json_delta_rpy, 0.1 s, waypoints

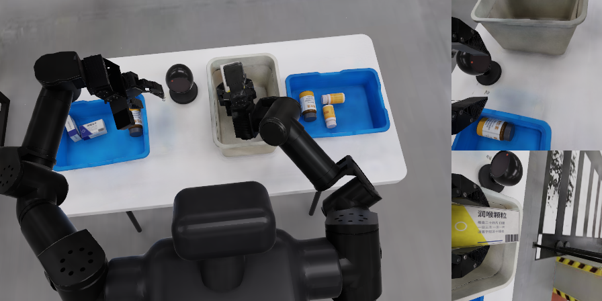R 570 -79 222, 78 3 -63, 10 -99 8, 58. L 546 171 225, 17 -36 -92, -16 91 -39, 65. Camera -43 -14 1296, 35 -2 -94, -10 -100 -2

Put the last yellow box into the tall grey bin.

{"right": {"position": {"x": 31.2, "y": -31.1, "z": -69.0}, "rotation": {"roll": 4.3, "pitch": 6.6, "yaw": -5.8}, "grip": 0.16}, "left": {"position": {"x": 1.3, "y": 56.3, "z": -69.6}, "rotation": {"roll": 5.3, "pitch": -5.4, "yaw": -0.2}, "grip": 0.61}}
